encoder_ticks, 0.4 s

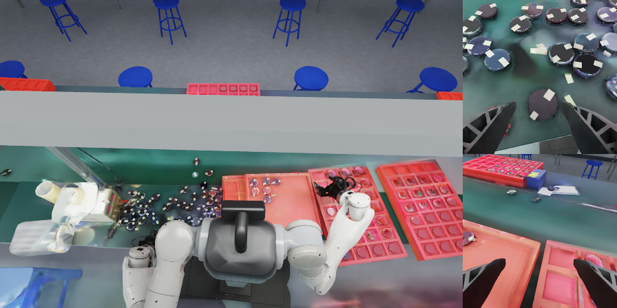R joints -105 -71 138 -114 -13 37 77, 354 -406 173, 75 29 -60, 38 -93 2, 82. L joints 170 -80 -130 -128 -17 19 -32, 90 371 37, 53 -9 -84, -16 -99 1, 57. Camera -160 24 1283, 51 2 -86, 3 -100 0
855,1237,3619,747,1895,2475,2924,82,3987,1137,571,590,1854,2263,1688,57

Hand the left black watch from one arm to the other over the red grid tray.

855,1237,3619,747,1895,2475,2924,82,3979,1293,448,577,1913,2496,1549,62
